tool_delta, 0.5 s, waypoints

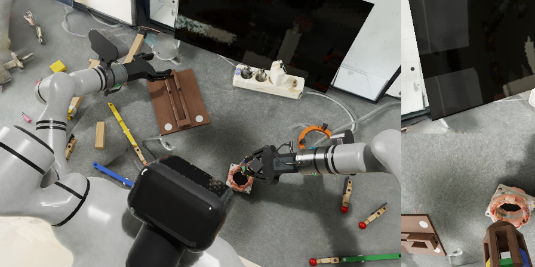R 122 846 261, -68 72 16, 6 27 -96, 26. L -118 877 564, 58 58 56, 70 -1 -72, 66. Camera 1013, 0 93 38, 100 0 0

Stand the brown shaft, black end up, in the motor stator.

R502488515493496535474
